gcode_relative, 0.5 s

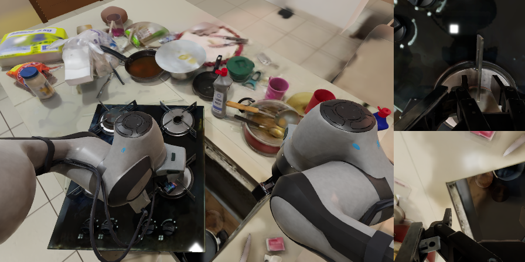R 338 -203 185, 0 0 -100, -50 87 0, 88. L 373 121 96, 0 -1 -100, 69 72 0, 35. Camera 150 0 764, 54 2 -84, 4 -100 0

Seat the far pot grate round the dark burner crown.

T1 G91 G1 X0.0 Y0.0 Z0.0 A0.0 B0.0 C0.0 S88.0
T2 G91 G1 X-0.1 Y0.2 Z80.9 A0.0 B0.0 C0.0 S77.6
